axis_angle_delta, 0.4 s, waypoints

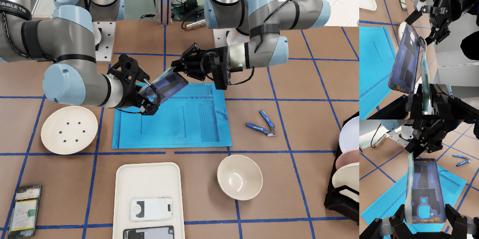R 451 -51 212, -41 50 -76, 76 65 1, 76. L 348 31 242, -14 -91 -38, -23 -34 91, 16. Camera 853 -12 814, -48 7 -88, 4 100 7

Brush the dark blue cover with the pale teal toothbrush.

right position: 0.0 0.0 0.0; rotation: 0.05 -0.80 0.60 0.6; gripper: 3.6
left position: -4.8 5.7 -0.6; rotation: 0.66 0.70 -0.27 0.3; gripper: 0.0
